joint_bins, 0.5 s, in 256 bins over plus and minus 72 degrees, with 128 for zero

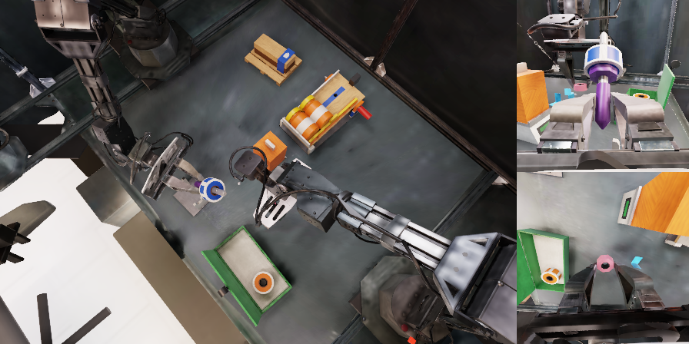R joints 9 6 24 1 55 -1, -58 -110 83, -1 6 -100, 99 17 0, 30. L joints -46 34 32 114 85 -158, -169 31 116, 33 -94 10, -94 -33 0, 14. Camera -187 -190 793, 19 22 -96, 74 -67 -1

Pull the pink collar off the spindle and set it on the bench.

128 139 132 128 113 128 0 128 128 128 128 128 128 0
